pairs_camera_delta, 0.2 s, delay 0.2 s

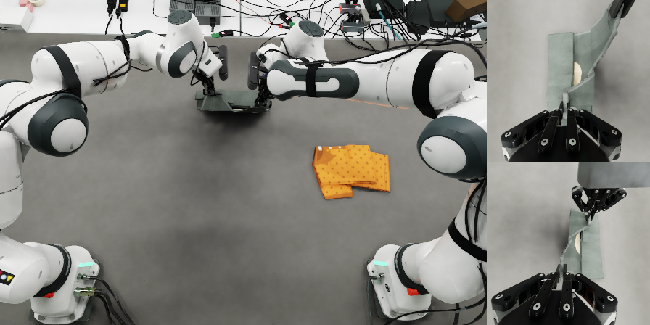R 52 -213 1041, -34 36 87, 1 -92 39, 11. L -119 -270 1122, 16 37 91, 3 92 -38, 12. Camera 1023, 3 -39 -92

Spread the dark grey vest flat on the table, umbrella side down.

R: position x=+2 y=-16 z=+25 rotation rx=+0.1 ry=+1.5 rz=-1.7 grip=-11 | L: position x=+1 y=-11 z=+23 rotation rx=-0.3 ry=-0.3 rz=+2.2 grip=-12
